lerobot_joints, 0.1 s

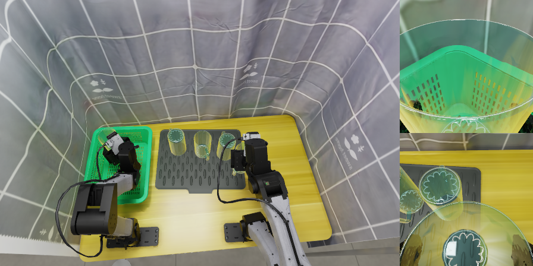R joints 10 47 55 -52 7 6, 248 -209 228, 71 0 -71, 0 -100 0, 75. L joints -2 87 25 40 -41 -12, 366 326 114, 73 62 -29, 64 -77 -3, 73. Camera -92 -31 992, 49 -2 -87, -4 -100 0
{"right_j1.pos": 9.7, "right_j2.pos": 47.5, "right_j3.pos": 54.5, "right_j4.pos": -52.2, "right_j5.pos": 7.1, "right_j6.pos": 6.4, "right_grip.pos": 79, "left_j1.pos": -1.9, "left_j2.pos": 86.9, "left_j3.pos": 24.7, "left_j4.pos": 40.5, "left_j5.pos": -40.5, "left_j6.pos": -12.3, "left_grip.pos": 77}

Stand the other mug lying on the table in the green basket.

{"right_j1.pos": 19.8, "right_j2.pos": 48.2, "right_j3.pos": 55.6, "right_j4.pos": -53.5, "right_j5.pos": 12.1, "right_j6.pos": 11.7, "right_grip.pos": 47, "left_j1.pos": -1.6, "left_j2.pos": 96.8, "left_j3.pos": 21.9, "left_j4.pos": 55.4, "left_j5.pos": -40.6, "left_j6.pos": -10.5, "left_grip.pos": 47}
